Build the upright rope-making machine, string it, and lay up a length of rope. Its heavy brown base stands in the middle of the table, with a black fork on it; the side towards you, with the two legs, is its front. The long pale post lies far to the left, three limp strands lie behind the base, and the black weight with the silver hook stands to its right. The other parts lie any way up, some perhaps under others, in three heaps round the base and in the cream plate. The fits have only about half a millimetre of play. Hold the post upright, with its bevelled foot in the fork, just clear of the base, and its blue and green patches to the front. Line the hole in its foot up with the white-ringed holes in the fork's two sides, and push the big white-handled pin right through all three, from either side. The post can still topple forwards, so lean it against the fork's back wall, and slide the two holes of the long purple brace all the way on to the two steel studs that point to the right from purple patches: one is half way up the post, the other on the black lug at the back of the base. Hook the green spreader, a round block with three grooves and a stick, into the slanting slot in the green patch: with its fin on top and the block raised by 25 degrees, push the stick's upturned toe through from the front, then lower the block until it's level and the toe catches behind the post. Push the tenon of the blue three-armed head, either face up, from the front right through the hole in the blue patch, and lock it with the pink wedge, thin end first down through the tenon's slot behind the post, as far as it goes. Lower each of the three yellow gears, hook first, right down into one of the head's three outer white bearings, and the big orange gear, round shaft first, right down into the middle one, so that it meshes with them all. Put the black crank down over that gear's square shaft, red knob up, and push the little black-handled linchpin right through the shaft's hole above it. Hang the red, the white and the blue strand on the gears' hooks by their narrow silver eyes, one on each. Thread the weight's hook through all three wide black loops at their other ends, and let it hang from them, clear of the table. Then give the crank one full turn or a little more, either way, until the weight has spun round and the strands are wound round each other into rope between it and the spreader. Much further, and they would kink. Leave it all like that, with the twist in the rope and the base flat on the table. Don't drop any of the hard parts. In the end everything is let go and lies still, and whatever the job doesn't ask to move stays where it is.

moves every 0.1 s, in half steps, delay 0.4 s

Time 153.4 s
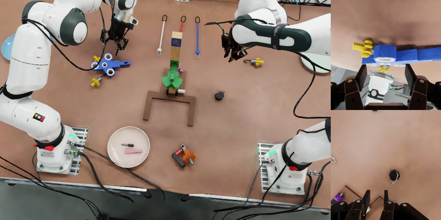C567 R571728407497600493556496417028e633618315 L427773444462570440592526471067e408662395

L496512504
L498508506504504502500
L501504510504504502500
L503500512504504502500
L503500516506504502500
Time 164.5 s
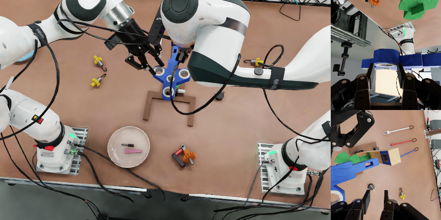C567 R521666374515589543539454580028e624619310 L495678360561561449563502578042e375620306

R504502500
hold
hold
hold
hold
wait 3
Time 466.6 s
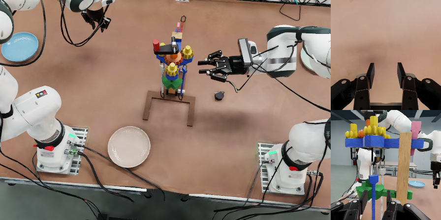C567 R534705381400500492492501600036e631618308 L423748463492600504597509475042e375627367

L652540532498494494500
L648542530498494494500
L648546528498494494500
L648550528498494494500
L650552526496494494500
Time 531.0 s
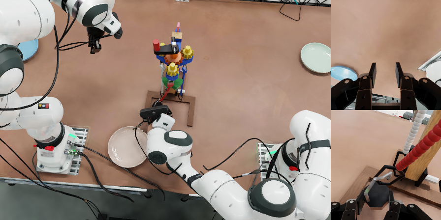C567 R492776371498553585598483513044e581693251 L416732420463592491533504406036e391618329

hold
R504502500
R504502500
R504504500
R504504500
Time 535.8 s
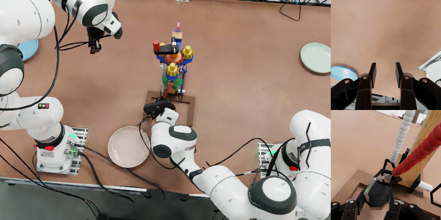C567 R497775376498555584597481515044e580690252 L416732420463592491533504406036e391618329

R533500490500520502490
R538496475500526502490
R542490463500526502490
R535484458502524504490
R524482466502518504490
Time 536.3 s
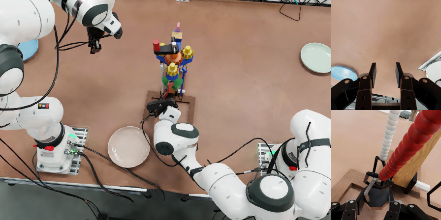C567 R501777379500555583597480513044e580691253 L416732420463592491533504406036e391618329

R524484474502514504490
R525484482502512504490
R527486486502510504490
R523486490504510504490
R521486489504508504490
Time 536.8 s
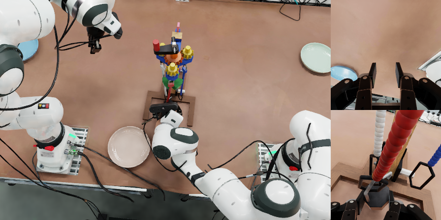C567 R507777373509556582598480503044e582690250 L416732420463592491533504406036e391618329

R521486487504508504490
R523484486504506504490
R523484484502506504490
R521484487502506504490
R515484491502506504490
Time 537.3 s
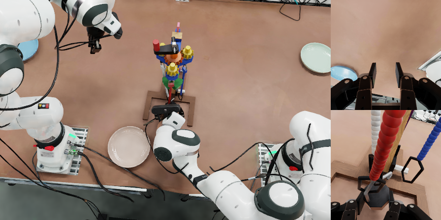C567 R510777371511556582598480501044e585689248 L416732420463592491533504406036e391618329

R510486493502506504490
R506488498504506504490
R504488498504506504490
R504490498504506504490
R502492498
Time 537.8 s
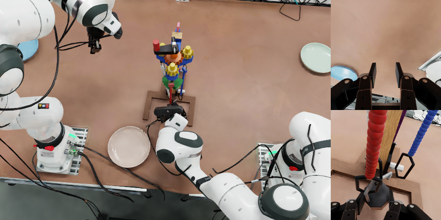C567 R512777370511556582598480500044e586688247 L416732420463592491533504406036e391618329

R500494500
R500498504
R500500506
R499500508
R498500506
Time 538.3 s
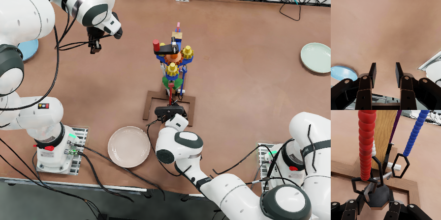C567 R513775368513556582598482497044e587688246 L416732420463592491533504406036e391618329

R498500506
R496500504
R496500502
R494500498
R494500496
R494500496
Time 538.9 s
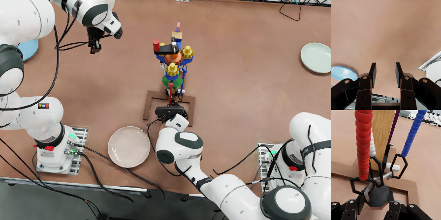C567 R513775369513555582598481497044e588688246 L416732420463592491533504406036e391618329

R496500498
hold
hold
hold
R502502506502500500490
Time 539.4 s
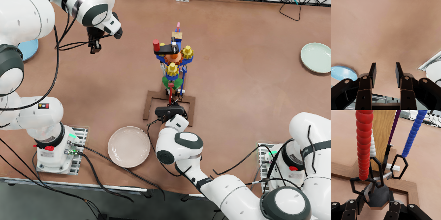C567 R513775369513555583598482497044e588689245 L416732420463592491533504406036e391618329

R507502510504498500490
R511502513
R515502517506498500490
R517502517506498502490
R519502517
R521504515
R521504513
R523506511
R523506511
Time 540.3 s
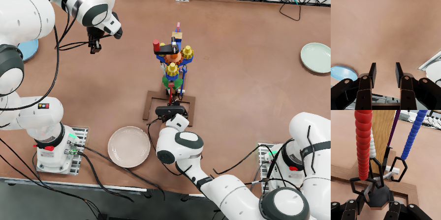C567 R514775371513553584598482497044e588691245 L416732420463592491533504406036e391618329

R520506507
R516508503
R514508499
R512508497
R512508497
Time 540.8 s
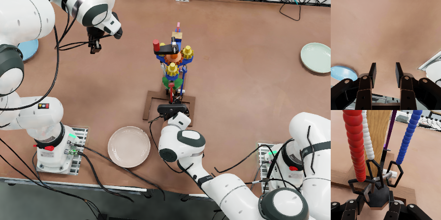C567 R515774374512552585598482496044e588691245 L416732420463592491533504406036e391618329

R512508497
R512508497
R510506497
R506502498
hold
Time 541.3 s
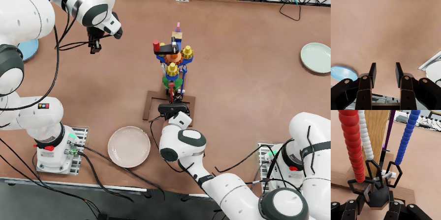C567 R516775374512552585598483497044e588691245 L416732420463592491533504406036e391618329

hold
hold
hold
hold
hold
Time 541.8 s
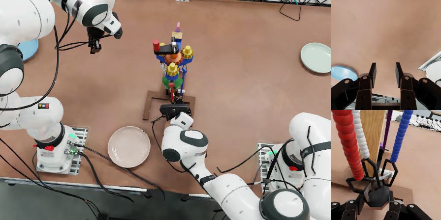C567 R518775374511552585598482497044e588691245 L416732420463592491533504406036e391618329

hold
R504506504496502498490
R509510509494502500490
R517516519494502498490
R522520525494502498490
R522526525
R517530521
R509530509
R500530502
R492522495
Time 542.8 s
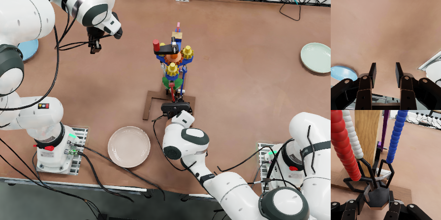C567 R520776376512553584598483497044e587690245 L416732420463592491533504406036e391618329

R486516493
R481514491502500498490
R479512491
R481510491504502496490
R482506493504502494490
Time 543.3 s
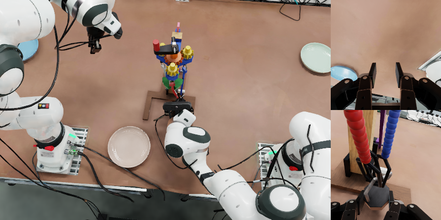C567 R521779377512554583598482497044e586691247 L416732420463592491533504406036e391618329

R482504493506502494490
R482502495508502493490
R482500499510502493490
R482498501510502493490
R482496501511502491490e492524505
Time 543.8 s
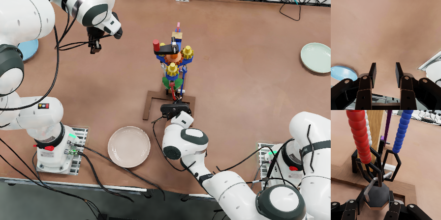C567 R518780375511555583598482498044e586691247 L416732420463592491533504406036e391618329

R480496503513502491490
R480496503513502491490
R478494505514502493490
R481498509514502495490
R483500511514502495490
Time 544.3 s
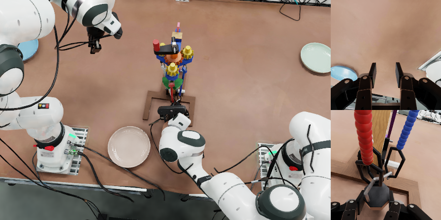C567 R515780372513555582598480498044e586691247 L416732420463592491533504406036e391618329

R487500515514502495490
R489500517514502495490
R491500517514502495490
R493500516514502497490
R493500516512502497490e489520509
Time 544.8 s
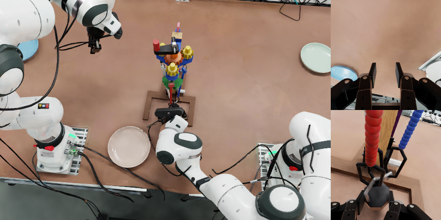C567 R513780370513555583598479498044e586691247 L416732420463592491533504406036e391618329

R493500514512502497490e489518509
R493502512510502497490
R495502510506500498490
R496502506
hold
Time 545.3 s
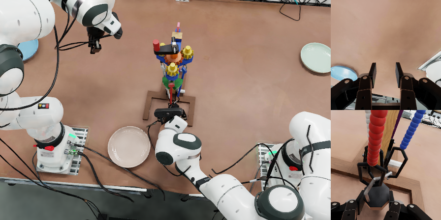C567 R513780371514553584598479497044e586692247 L416732420463592491533504406036e391618329

hold
R502500496
R502500496
R502500496
R502500496
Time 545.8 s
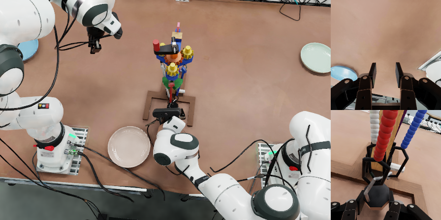C567 R512780373515549586597478496044e584694248 L416732420463592491533504406036e391618329

R502500496
R502500496
R502500496
R502500496
R502500496
R502500496
R502500496
R504500496
R504500498
R504500500
R506500502
R504500502
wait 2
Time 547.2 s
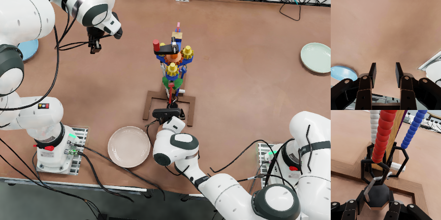C567 R512780372514550585597478497044e584694248 L416732420463592491533504406036e391618329

hold
hold
hold
hold
hold
